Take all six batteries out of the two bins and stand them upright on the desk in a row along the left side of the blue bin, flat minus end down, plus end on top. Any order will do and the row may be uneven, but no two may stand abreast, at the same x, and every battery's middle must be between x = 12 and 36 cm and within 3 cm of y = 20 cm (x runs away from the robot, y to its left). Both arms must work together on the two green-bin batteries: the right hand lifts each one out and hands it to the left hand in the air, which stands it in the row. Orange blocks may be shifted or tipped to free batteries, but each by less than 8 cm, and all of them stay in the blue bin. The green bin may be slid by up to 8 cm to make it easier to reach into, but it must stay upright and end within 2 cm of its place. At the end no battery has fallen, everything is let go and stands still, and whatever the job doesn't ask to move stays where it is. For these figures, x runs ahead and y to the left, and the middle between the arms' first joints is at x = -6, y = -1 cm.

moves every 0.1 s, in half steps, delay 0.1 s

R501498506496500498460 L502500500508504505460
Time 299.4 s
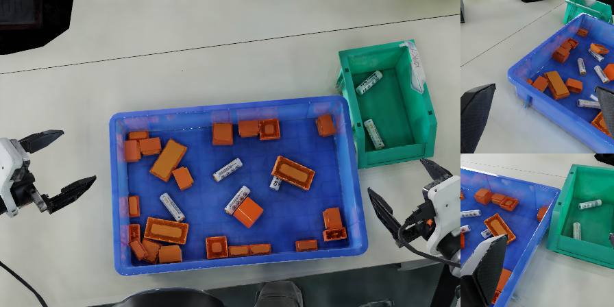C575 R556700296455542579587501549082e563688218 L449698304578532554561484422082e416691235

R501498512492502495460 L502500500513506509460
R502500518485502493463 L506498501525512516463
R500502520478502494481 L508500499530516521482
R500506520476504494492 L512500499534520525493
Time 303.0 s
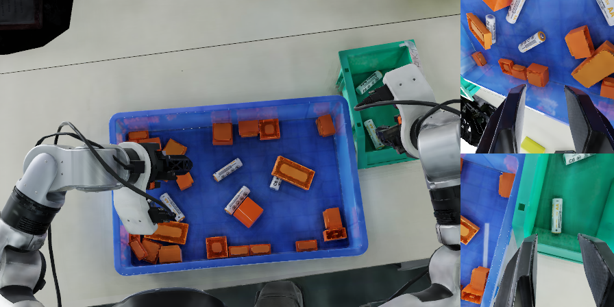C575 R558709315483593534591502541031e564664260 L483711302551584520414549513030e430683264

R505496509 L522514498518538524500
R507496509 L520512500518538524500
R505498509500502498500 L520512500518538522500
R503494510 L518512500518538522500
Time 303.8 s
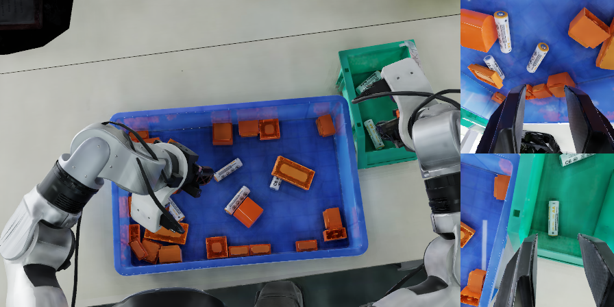C575 R558709316485594531592501540031e563663263 L489715302538590519420522556030e440679272

R503494506 L514504499511526511500
R501494508 L508504501513528511500
R505494509 L510502503515532511500e509478509
R503494510502502498500 L510502505519536514500e505472509
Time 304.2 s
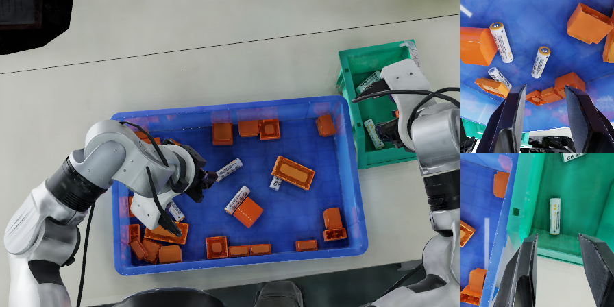C575 R558710316485594529592503540031e562663264 L491717302536591519430514570030e442677273

R503494510500502496500 L506504505519536516500
R503492508 L508504503511522507500
R506492505 L502500504508510505500
R504492504 L504498502
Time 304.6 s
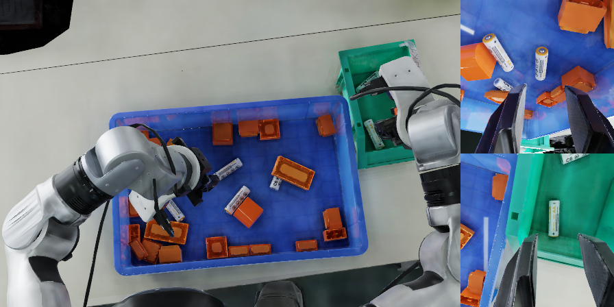C575 R558710317486595529592502539031e562663265 L492717302534592520442503582030e442674274

R503492506 L502498502
R504494504 L502496502
R502496502 L504496500
L502496500
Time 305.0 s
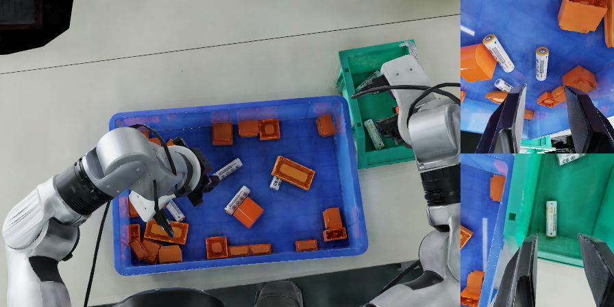C575 R559710317487595529592501539031e562663265 L492717302534592520443503582030e442674274

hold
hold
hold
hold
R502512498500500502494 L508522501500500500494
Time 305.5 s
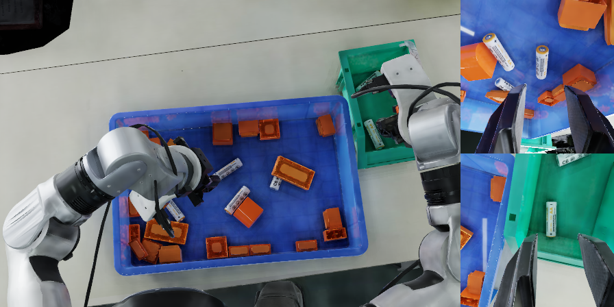C575 R559709318487595530592501539031e562663265 L492717302533592521443502582030e443674274

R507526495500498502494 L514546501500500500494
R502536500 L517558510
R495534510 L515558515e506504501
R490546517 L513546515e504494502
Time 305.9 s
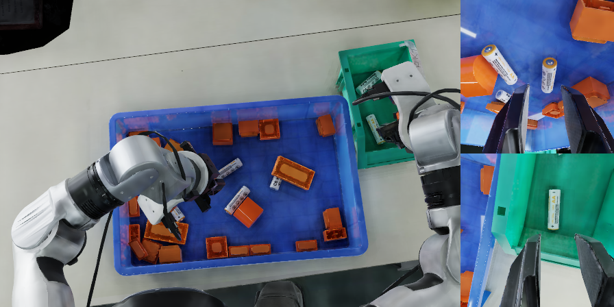C575 R560714317487595528592501539026e562665264 L495724302533592519444503583024e444676274

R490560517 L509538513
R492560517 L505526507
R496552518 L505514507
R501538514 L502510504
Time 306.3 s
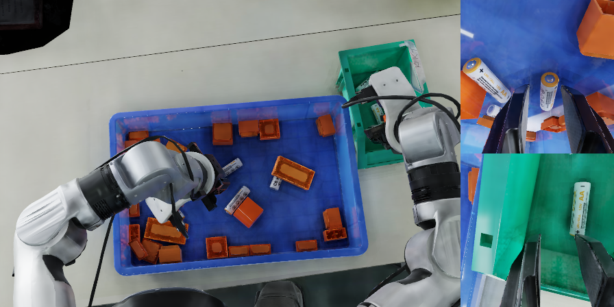C575 R558724319485595528592503540026e560670266 L496730303533592520444502583024e445676274

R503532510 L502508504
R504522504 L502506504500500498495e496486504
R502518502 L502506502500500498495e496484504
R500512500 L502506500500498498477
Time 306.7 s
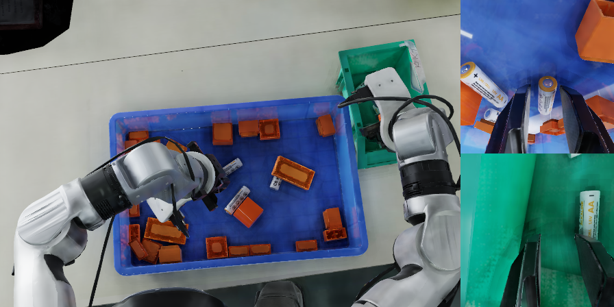C575 R558729321485594530592502539026e558673268 L496731304533592521444501583021e445676274

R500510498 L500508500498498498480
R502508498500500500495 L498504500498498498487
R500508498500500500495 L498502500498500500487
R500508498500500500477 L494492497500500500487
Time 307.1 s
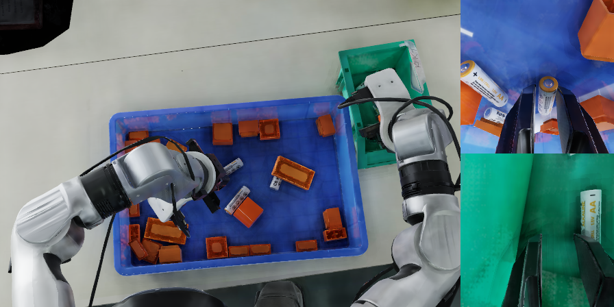C575 R558730321485594530592502539023e557673268 L497731304534592521444502583014e445674275

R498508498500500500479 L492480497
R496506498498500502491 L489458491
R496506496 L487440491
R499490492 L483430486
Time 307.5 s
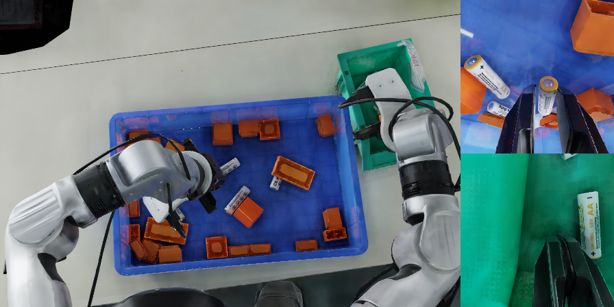C575 R558730322486594530592501539000e557673268 L495727303533592521444502583014e443672275

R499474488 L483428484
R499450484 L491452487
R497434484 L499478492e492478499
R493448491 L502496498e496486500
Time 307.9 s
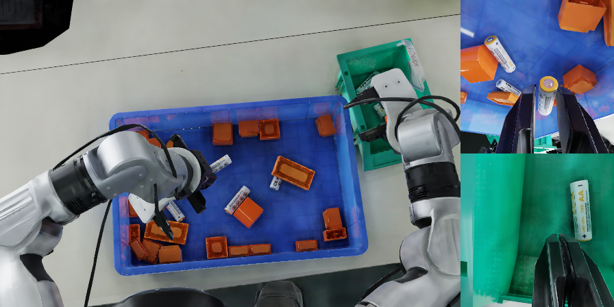C575 R560725319488595529592500538000e559671266 L492717301533592521444501583014e440667274

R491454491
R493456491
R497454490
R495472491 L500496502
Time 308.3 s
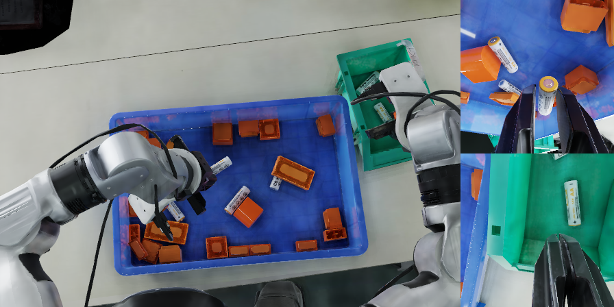C575 R561716318488595529592500538000e561666265 L492717301533592520444501583014e440665275

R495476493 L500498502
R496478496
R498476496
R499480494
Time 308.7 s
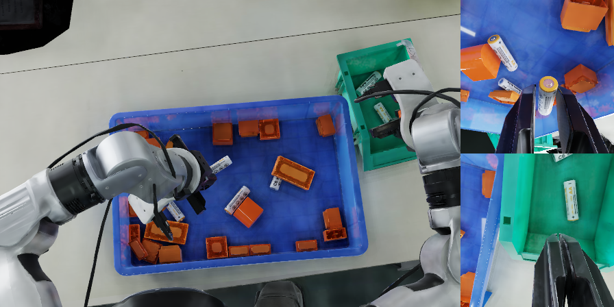C575 R560712317487595530592501538000e562664264 L492716301534592520444502583014e440665274

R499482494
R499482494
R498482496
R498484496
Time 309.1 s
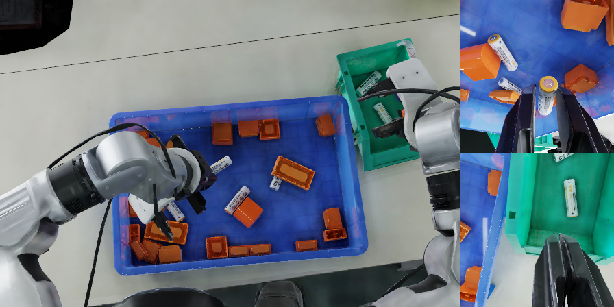C575 R560709316486595529592502539000e563662263 L492716301534592520444502583014e440665274

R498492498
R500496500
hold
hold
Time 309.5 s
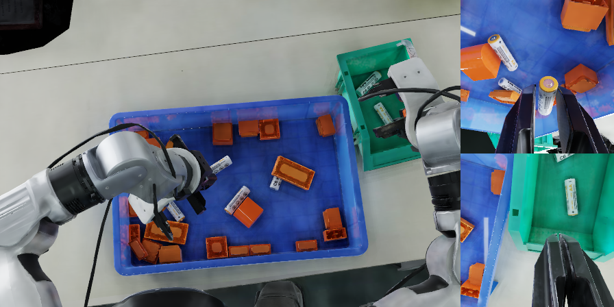C575 R560708316486595529592502539000e563661263 L492716301534592520444502583014e440665274

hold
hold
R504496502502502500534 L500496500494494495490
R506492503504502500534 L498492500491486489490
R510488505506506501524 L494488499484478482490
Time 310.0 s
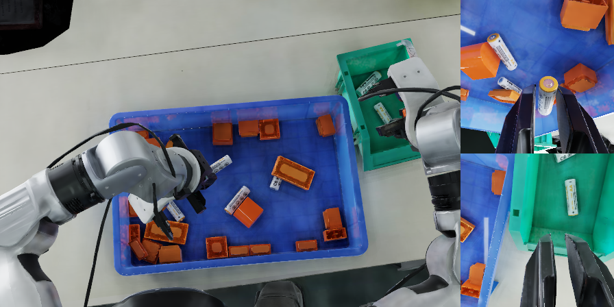C575 R560707316486595529592502539019e563661263 L492716301535592520443504582014e439665274

R511486507508508501506 L492486499480472476490
R512488505506508503500 L490482501476470474490
R514490505506508505500 L490480501476468472490
R514494505504506504500 L488480503476468472490
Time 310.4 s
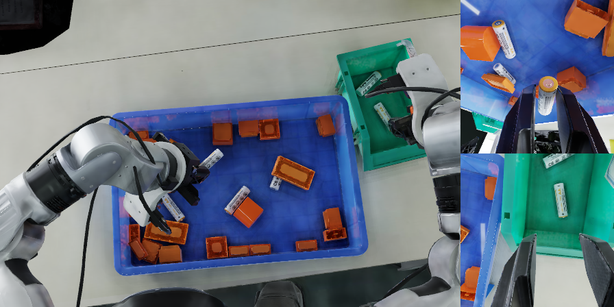C575 R563705317488593533594499535033e563661262 L489714302543589517431520569014e435666272

R511494507506504505500 L486482503476468472490
R514496505504504502500 L484482505476470472490
R514496505504504502500 L484480505476470472490
R514496505504506502500 L482480504476470472490
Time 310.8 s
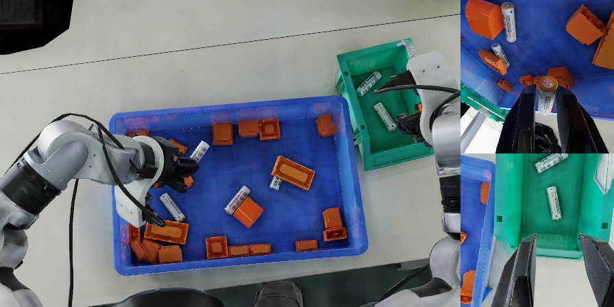C575 R565704318487592536595501533033e563660262 L486712303553584515423539550014e429667269

R514496505 L480480504476468472490
R514496505 L477482506476468472490
R514496505504504500500 L477482508477468470490
R514500503 L475482508477470470490
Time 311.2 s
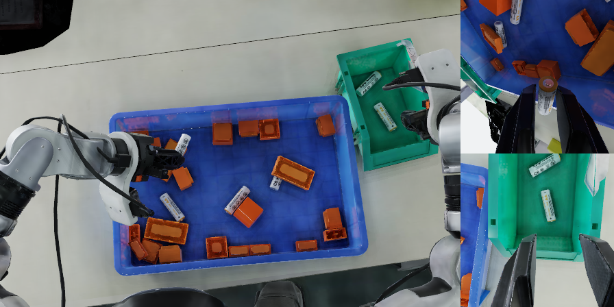C575 R567704319487592538595501530033e563660262 L481709305562577516422556528014e425668266

R510500503 L473480508477470470490
R510498505502504500500 L471480509477470470490
R510498503 L471482509477468470490
R510500503502504500500 L469484511477468470490
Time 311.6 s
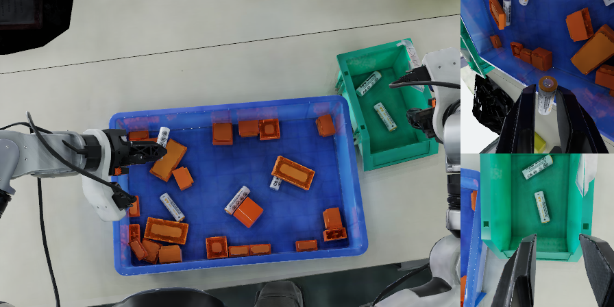C575 R569703319488591540596500529033e563660262 L475707307570569519429570505014e421668262

R510500503 L469484511477468470490
R508500505 L467486511477468470490
R508500503502502500500 L463486511477468470490
R506502503 L463488511476468472490
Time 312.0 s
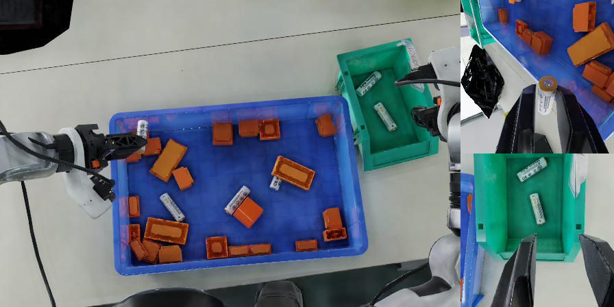C575 R570703320488590541596500527033e563660262 L468705309576560525443580481014e418669259

R506502503502502500500 L463488511476470472490
R506500503 L461490510477470470490
R506500503502504502500 L461490510477468470490
R506502503 L459490510477468470490
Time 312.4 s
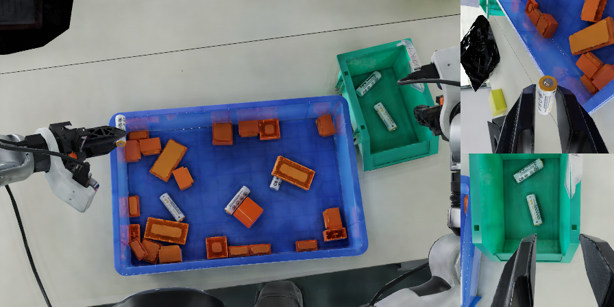C575 R571703320489590542597500526033e563660262 L461704312579552533461583461014e417670256

R504502502504502502500 L461490512477468470490
R504502504 L458490516477468470490
R502502502502502502500 L457492514476466472490
R500500504 L454492516476466472490
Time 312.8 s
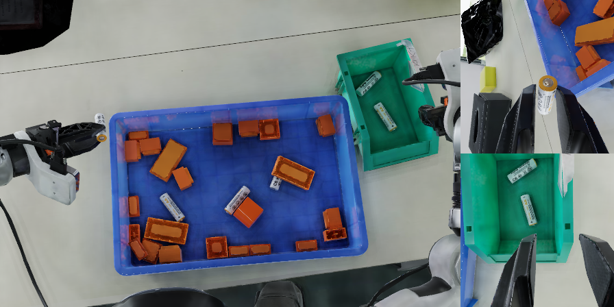C575 R573703321490590543597499524033e563660262 L455703314579545541483581444014e416671254

R500502502502502502500 L457496514476466472490
R500504502 L459496514479466470490
R500504502 L459498514478466472490
R500500504504502502500 L459496514478466472490
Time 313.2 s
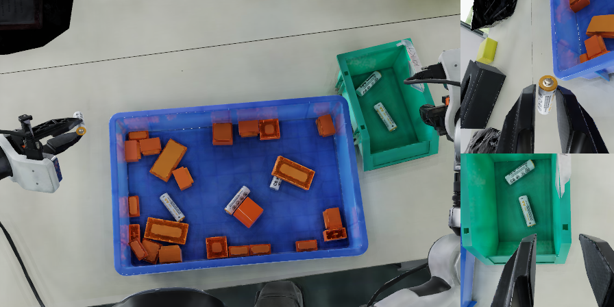C575 R574704321491590544597499523033e563661262 L447703316576539551508573432014e414672251

R500502502 L461498512476466472490
R498502502 L461500512477466470490
R500502502 L461502512477466470490
L463502511478466472490
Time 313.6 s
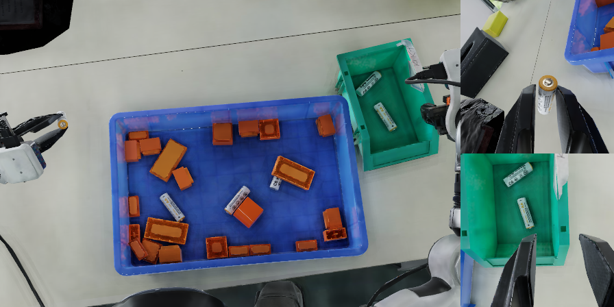C575 R574704321491589545597499522033e563661262 L440704319571536561533560427014e413673248

R502502502502502502500 L463502511478466472490
R500504502 L465502511478466472490
L467504511476466472490
R500504502502502504500 L467504509476466472490
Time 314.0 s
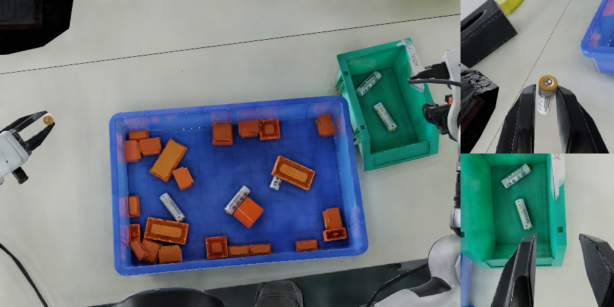C575 R575704322491589546598499521033e563661262 L435705321563534570555543429014e412672246

R500504502 L469508509476466472490
R500504502 L471510507478466472490
R498504502 L471510507478466472490
R498504502502500502500 L475510506478466472490
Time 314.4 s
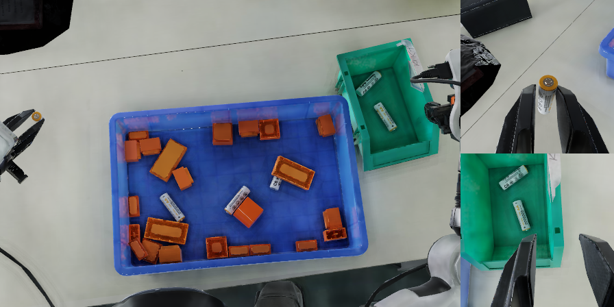C575 R576704322491588546598499520033e563661262 L430707322554535576574523437014e411671244

R498504502 L477512506476466472490
R500504502502502502500 L480514502476466474490
L482516500476466474490
R502502500 L488526499486476483490e499514492
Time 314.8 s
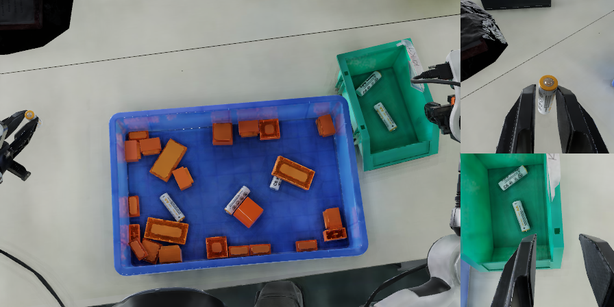C575 R576704322491588547598500520033e563661262 L427709323544539581587503451014e410670243

L492534499493488489490e502526498
R500502500 L494530501
L492520503
R502502500 L494514501
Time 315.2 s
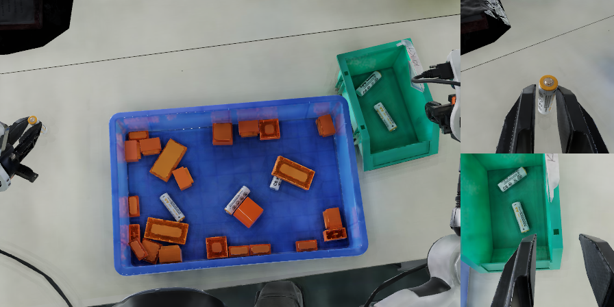C575 R576704322491588547598499520033e563662262 L426715323540541582591494459014e411673243

L496512500
R502502500500502500500 L496514498
L496518498
L496518498
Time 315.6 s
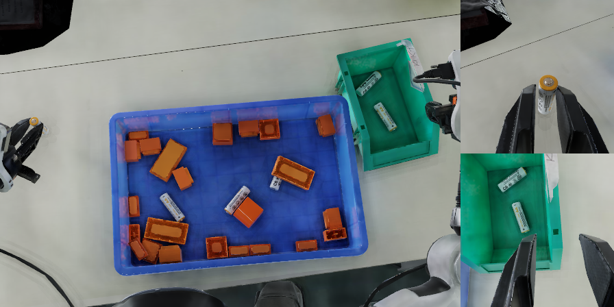C575 R576704322491588548598500519033e563662262 L426718323540540583591495459014e412675244

L496518498
L496512498
L496506498
L496502496
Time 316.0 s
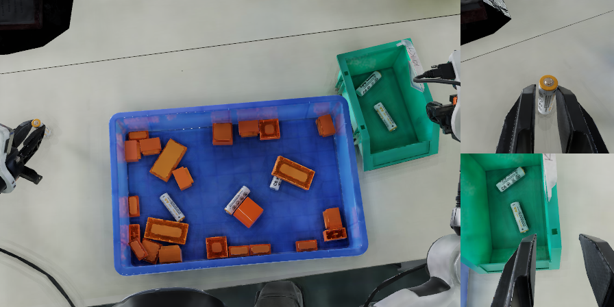C575 R576705322491588548598500518033e563662262 L426720324540540583591495459014e412677244

hold
L500502496
hold
hold
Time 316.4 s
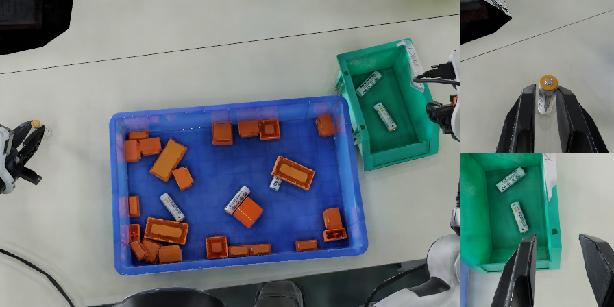C575 R576705322491588548598500518033e563662262 L426720323540540583591495459014e412677244

hold
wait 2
L500504500
L500506500
L498510500
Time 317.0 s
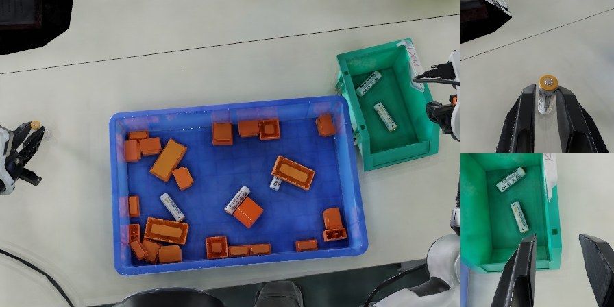C575 R576705322491588548598500518033e563662262 L426721323539540583591495459014e412677244

L502514500
L502514500
L502512500
L500514500
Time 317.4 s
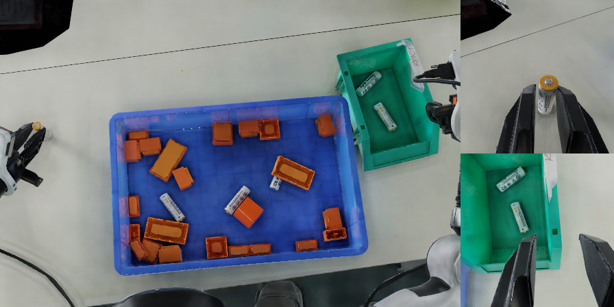C575 R576705322491588548598500518033e563662262 L426722323539540583591495459014e413679244

L502514500
L500516500
L500500500500500500490
L500500500
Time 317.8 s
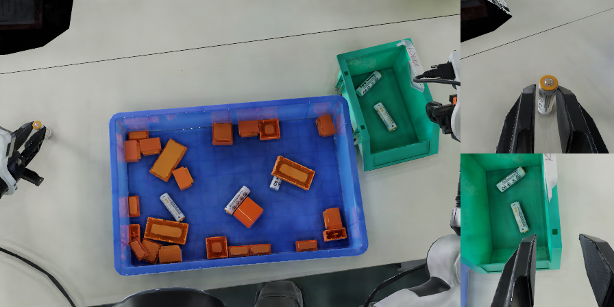C575 R576705322491588548598500518033e563662262 L425723324540538584591496458014e413680245

hold
hold
L500500500500500500517
L500500500500500500517
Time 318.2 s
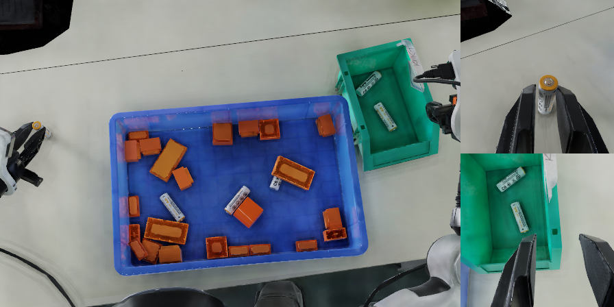C575 R576705322491588548598500518033e563662262 L425723324540538583591496458015e413680245

L500500500500500500513
L498500498
L495498491
L492494483
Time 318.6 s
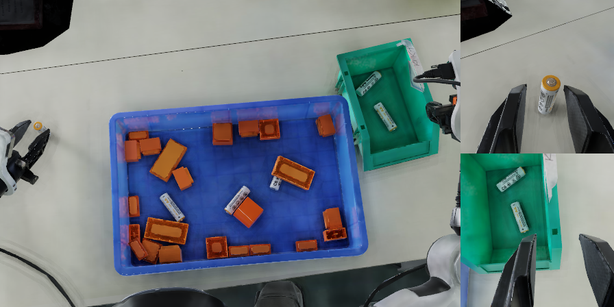C575 R576705322491588548598500518033e563662262 L425723323540538583591496458029e413679244

L488476473
L487460467
L493438471
L498424480
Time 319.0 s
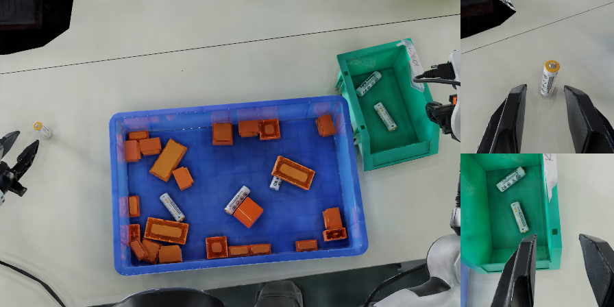C575 R576705322491588548598500518033e563662262 L422719318539540583591497459029e411675240

L503446490
L507480495
L504498500
hold
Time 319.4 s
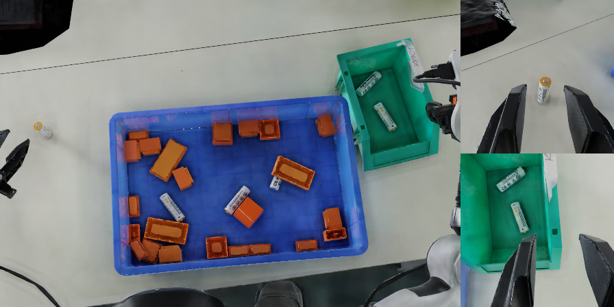C575 R576705322491588548598500518033e563662262 L422711316540538583591497458029e409668237

hold
hold
hold
hold
hold
